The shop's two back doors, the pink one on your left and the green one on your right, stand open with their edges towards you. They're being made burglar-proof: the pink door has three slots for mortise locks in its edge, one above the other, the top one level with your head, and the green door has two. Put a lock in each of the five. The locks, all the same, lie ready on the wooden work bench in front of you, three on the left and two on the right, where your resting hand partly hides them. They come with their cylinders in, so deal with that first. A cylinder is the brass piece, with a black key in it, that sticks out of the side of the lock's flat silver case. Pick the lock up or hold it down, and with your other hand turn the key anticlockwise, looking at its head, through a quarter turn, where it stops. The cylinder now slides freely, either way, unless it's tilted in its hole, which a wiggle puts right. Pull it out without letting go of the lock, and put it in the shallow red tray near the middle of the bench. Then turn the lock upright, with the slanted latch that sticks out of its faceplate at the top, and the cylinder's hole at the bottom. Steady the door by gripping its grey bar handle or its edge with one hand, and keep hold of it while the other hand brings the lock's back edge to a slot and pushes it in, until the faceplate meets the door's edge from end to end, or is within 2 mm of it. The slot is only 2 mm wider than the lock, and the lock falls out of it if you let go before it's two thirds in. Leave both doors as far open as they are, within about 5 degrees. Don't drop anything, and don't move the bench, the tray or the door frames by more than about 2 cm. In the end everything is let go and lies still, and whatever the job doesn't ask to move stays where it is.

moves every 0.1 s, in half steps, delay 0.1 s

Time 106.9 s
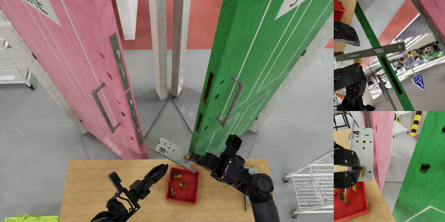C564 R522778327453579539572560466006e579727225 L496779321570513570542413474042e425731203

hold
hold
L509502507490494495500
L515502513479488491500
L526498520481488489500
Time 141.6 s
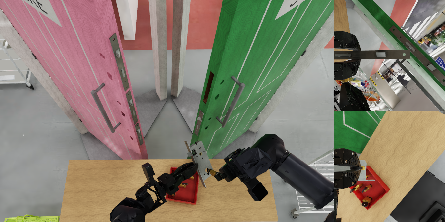C564 R549777308482598507422490438006e608685257 L528781322580514558548426452020e429730222

R490506495492514501495 L435492459504500504490
R479514489482530499495 L424480449509500507490
R469522490472548498495 L439440460526498520490
R465524489466558496495 L458410469541496533490
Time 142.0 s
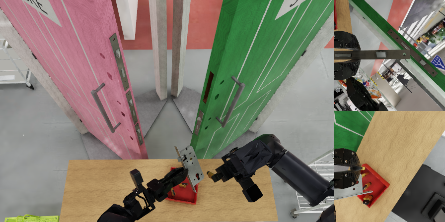C564 R545779306483599500414485451006e605687259 L516777315579514559551432448020e418728214

R465530485462562497495 L482380477551498534490
R464532481462564495495 L490380479551498536490
R464534481462564495495 L491384483551498536490
R458532477462564497495 L491386485549498537490e459474487
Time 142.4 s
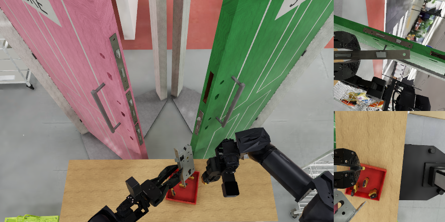C564 R537783302481596482402480499006e598693262 L511754312574512567567469432020e404723209

R460532479462564497495 L493412488538500529490e471482488
R458532477460562497495 L491428493530498520490
R458540479462560497495 L492466499515498511490
R457548481464560497495 L498488498
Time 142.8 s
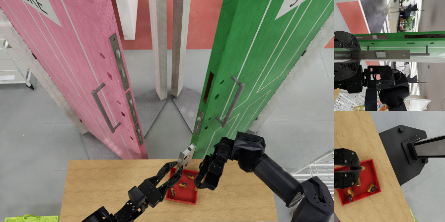C564 R528790298471590466413489548006e593700261 L510738310571509569570499428020e398719208

R471570486476542498495
R483590491486524499495
R496584496494510498495
R504572498
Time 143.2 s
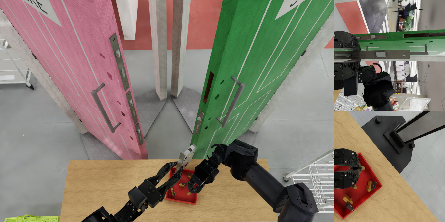C564 R522804296462584462428499569006e584707260 L510737310572509569570500428020e398719208

R504550502
R504534504
R504516504500500500520
R502504504500500500520
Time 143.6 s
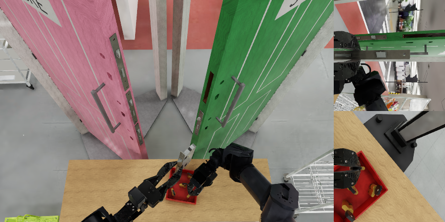C564 R523813295462584461428500570007e574709262 L510737310571509569570500428020e398719208

R500500504500500500517
R498500502500500500508
hold
hold
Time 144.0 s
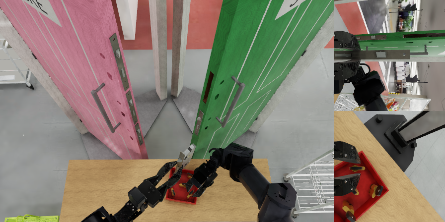C564 R523814295462584461428500570024e574709263 L509737310571509570570500428020e398719208

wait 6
R500472502
R500444500
R503408508502506506500
R503386512503512510500
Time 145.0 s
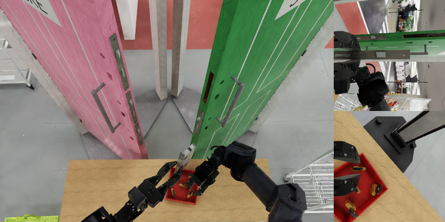C564 R524806296462584462429501571025e582707260 L509737310571509570570500428020e398719208

R522380532503530520500
R533384546504544530500
R556394556502554530505
R554396558502554532505
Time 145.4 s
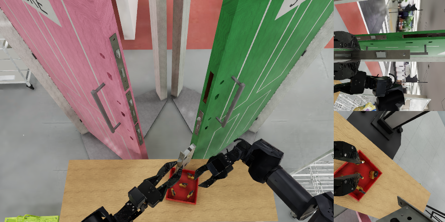C564 R529783304441577475450490586025e602700251 L509737310571509570570500428020e398719208

R554396558502556532506
R558400558502556532500
R558400556502554532500
R558400554502554530500
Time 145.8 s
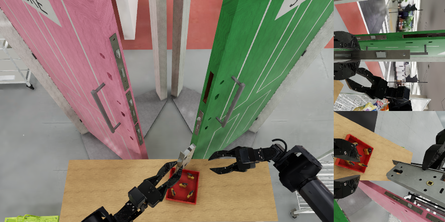C564 R540761317420560506493481598031e617691238 L509737310571509570570500428020e398719208

R558400554502556530505 L499474514
R556400554500554532505 L498446530
R554402552500552532506e529446456 L496404552
R554400554502554530500 L495386563
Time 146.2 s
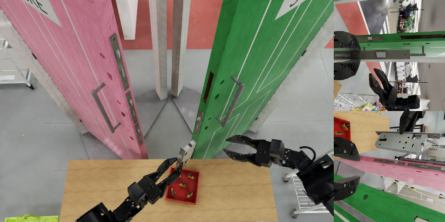C564 R552740331418539541538484591035e625679228 L509731313571510569570499428020e397718211

R548404553502552530506 L495372569
R542412551502548528500 L495368573e523504568
R524428556500540524500 L497364572e534504576
R509438562500534522500 L495362571506498498490
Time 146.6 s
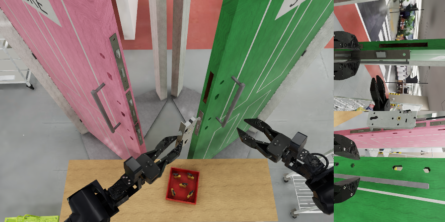C564 R563721344433522571572494570041e628670224 L509709326571511569570500428020e399717224

R482464561501520514496 L503380570
R462488559502506506500 L513396569
R460500557502502502494 L527444562
R468498554 L534476554
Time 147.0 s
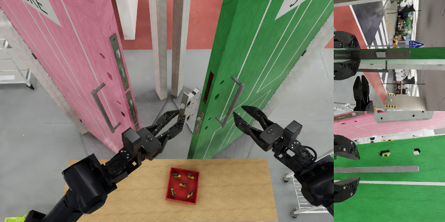C564 R559716355441518578580501560039e626677227 L510689339571509570570501429020e406716240

R482494531502500500462 L528502526
R497496510502500500464 L513502507
R502500500500500498473 L502500502
R502502500500500500487 L500504502
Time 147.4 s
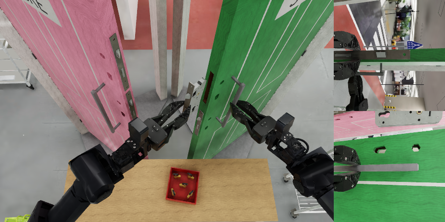C564 R556716361441517579580500560014e623683230 L514687344571508570570501429020e410715246

R502502500500500500487 L500504502
R502502500500500500487 L500504502
hold
hold
hold
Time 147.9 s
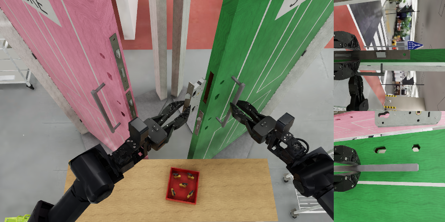C564 R556716361441517579580500560014e623683230 L514687344571508570570501429020e411715246

hold
L508500505
L515500511498502498490
L519498513
L517498513
L515498509
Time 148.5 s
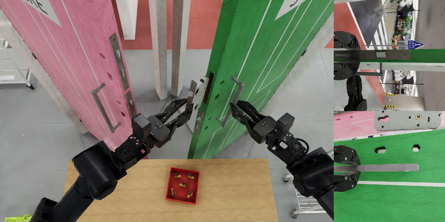C564 R556716361441517579580500560014e623683230 L517687346572509569570500428020e413715248

L511500507
L506500506
L504500504
L504498502
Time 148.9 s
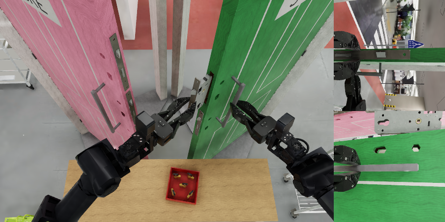C564 R556716361441516579580500560014e623683230 L519687348572509569570500428020e415714249

L506498500
L506498498
L506500498
L504500498
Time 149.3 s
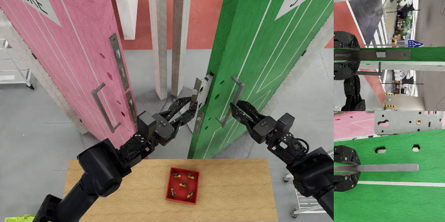C564 R556716361441516579580500560014e623683230 L520687348572509569570500428020e415714250

L504500498
L504500502500504500490
L502498504500508500490
L501498508500512500490
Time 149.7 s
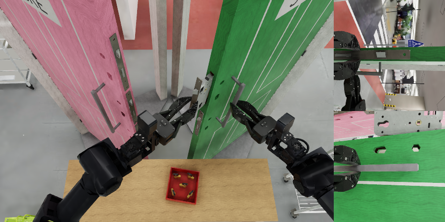C564 R556716361441516579580500560014e623683230 L520687348572509568569500427020e415714250

L499498510500516500490
L498498506500510500490
hold
hold
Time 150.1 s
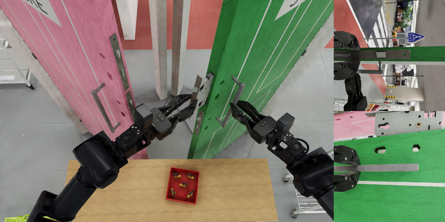C564 R556716361441516579580500560014e623683230 L520687350577509563563500422020e414712252

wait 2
L507502508504506496490
L511504515507512491490
L515512517507508491490
L519514517505504492490
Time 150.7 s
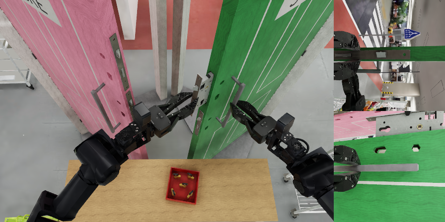C564 R556716361441516579580500560014e623683230 L521687352580504559559501419020e414712252

L525514516504502494490
L523514518
L517508511
L515500509
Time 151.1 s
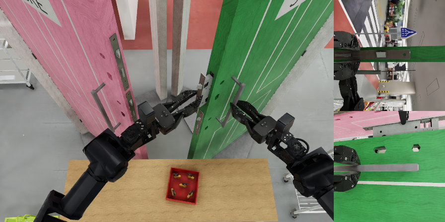C564 R556716361441516579580500560014e623683230 L525690355581500558558500419020e418713253

L515500509502500498490
L517500509
L515502509
L513502509
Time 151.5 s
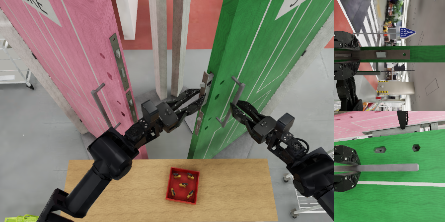C564 R556716361441516579580500560014e623683230 L528690357581499558558501419020e421713254

L508502505
L508502503
L510502505e497490510
L508502503e495490510
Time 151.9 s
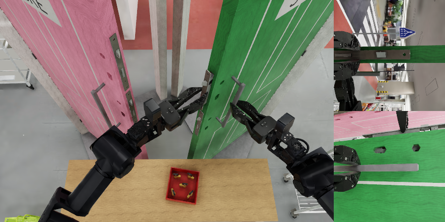C564 R556716361441516579580500560014e623683230 L530690358581498558558500419020e422713255

hold
hold
hold
L500502500498500500514
L500502500498500500508
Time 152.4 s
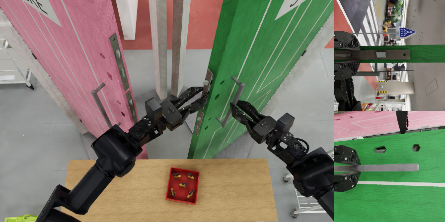C564 R556716361441516579580500560014e623683230 L530690358581498558558500419020e422712256

L500504500500500500506
L498510500
L500512500
L500510502
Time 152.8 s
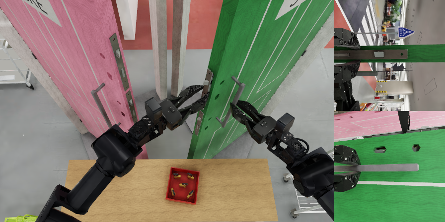C564 R556716361441516579580500560014e623683230 L530689358581497558558501419027e422712256

L500506502
L491498493
L483492485498498502500
L475486484
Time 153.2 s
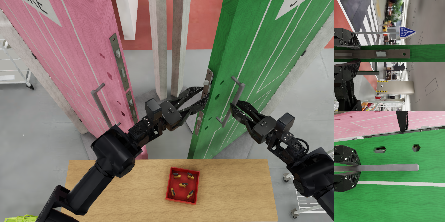C564 R556716361441516579580500560014e623683230 L530690357581499558558500419027e421712256

L475484484500496500500
L483492491500496500481
L494498496500500500481
L498498500500500500485
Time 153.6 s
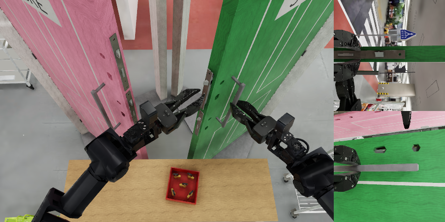C564 R556716361441516579580500560014e623683230 L526688355580499560560500420017e418712254

L498498502500500500495
L496498502
L498498502
hold
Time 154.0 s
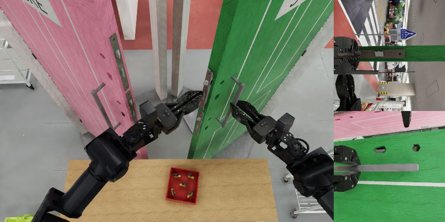C564 R556716361441516579580500560014e623683230 L526688355580500560560500420006e418712254

hold
L505500508
L511502513
L511500509
L512500505
L513500507
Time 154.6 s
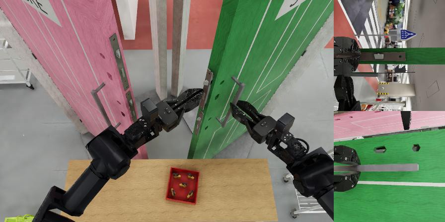C564 R556716361441516579580500560014e623683230 L527688357580500560560500420006e419711255

L515502509
L516500503
L518498497
L514498495
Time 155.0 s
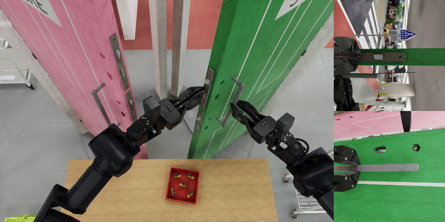C564 R556716361441516579580500560014e623683230 L529688359580499560560500420006e421711257

L508500497
L506500498
L506500498
L506500498
L504502498
L504502498
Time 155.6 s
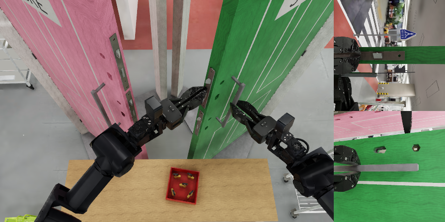C564 R556716361441516579580500560014e623683230 L530688358580499560560500420006e421711257

hold
Le494494502
Le492494503
hold
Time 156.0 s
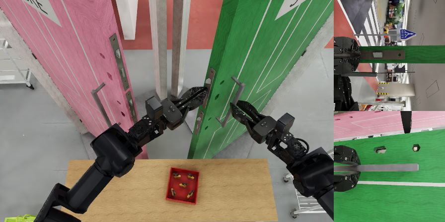C564 R556716361441516579580500560014e623683230 L530688358580499560560500420006e421711257

hold
hold
R500500500500500500529
R500500500500500500529
R498498500500500500525
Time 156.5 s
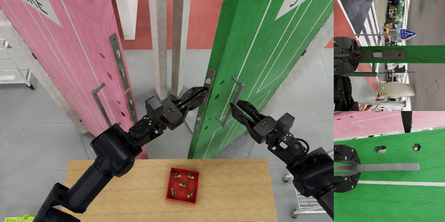C564 R557716361441517579580500560024e623683230 L530688358580499560560500420006e421710257

R492492497502498500511
R492492497
R496494498
R498496500
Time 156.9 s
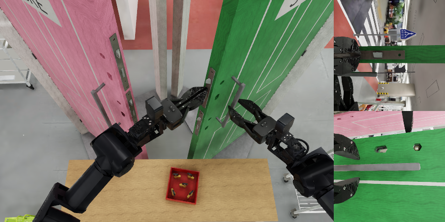C564 R556716361441517579580500560041e623683230 L530688358580499560560500420006e420710257

hold
R514492479 L477500484500500500510
R533488455 L455500467500500500510
R551488432 L424500451500498500525
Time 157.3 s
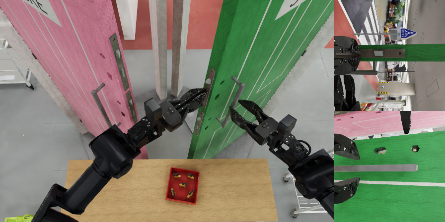C564 R558715358441516579580500560042e625679228 L528688356581500559559500419010e417710255

R560488415 L409498440502498500520
R553494424 L418500448502498500524
R538504437 L435500457500498500515
R517508465 L464496477500500500509
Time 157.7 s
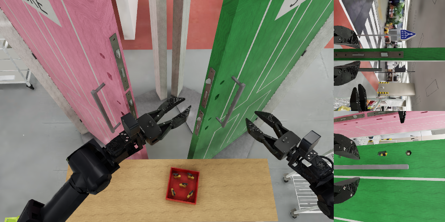C564 R569711344441516579580499560042e630660222 L513689345580500560560500420035e405711245

R505508488 L484494495e497506486
R500504496 L496494500e508508495
L498492500
L498492500
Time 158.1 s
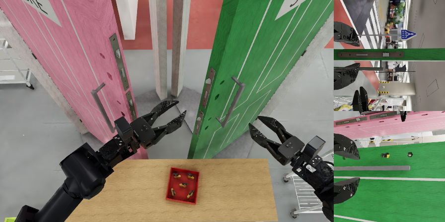C564 R571711341441517579580500560042e630655222 L510689343580500559559500420041e402712242

L498492500
L498494500
hold
hold
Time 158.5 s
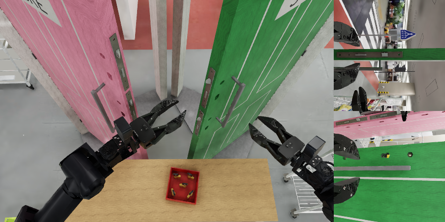C564 R571712341441517579580500560042e630655222 L510688343580500560560500420041e402712242

hold
hold
hold
hold
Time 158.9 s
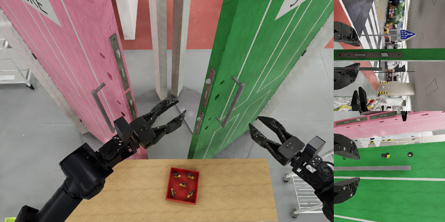C564 R571712341441517579580500560042e630655222 L510688343580500560560500420041e402712242

hold
hold
hold
hold
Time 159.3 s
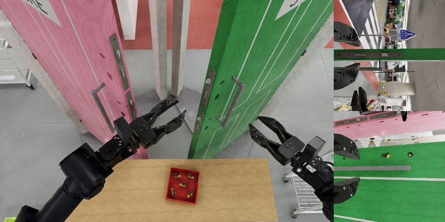C564 R571712341441517579580500560042e630655222 L510688343580500560560500420041e402712242

hold
hold
hold
hold
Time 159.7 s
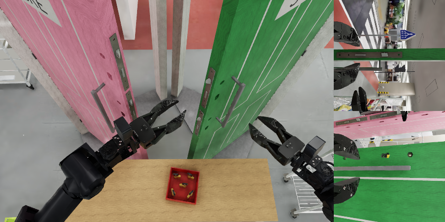C564 R571712341441517579580500560042e630655222 L510688343580500560560500420041e402712242

done
